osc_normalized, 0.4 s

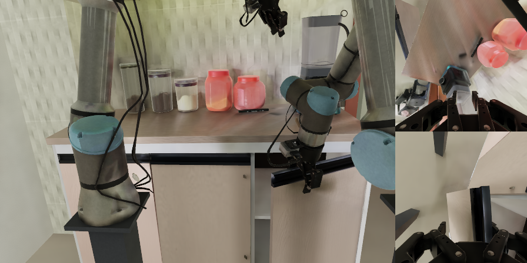R 246 -138 566, 28 10 -95, 88 36 30, 87. L 560 -107 1029, 48 -35 -81, 81 54 24, 35. Camera -581 55 1019, 94 14 -31, 12 -99 -6

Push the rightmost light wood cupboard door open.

[-0.238, -0.548, 0.069, -0.246, 0.368, 0.341, -1.00, -0.007, -0.244, -0.079, -0.201, 0.060, 0.057, 0.21]
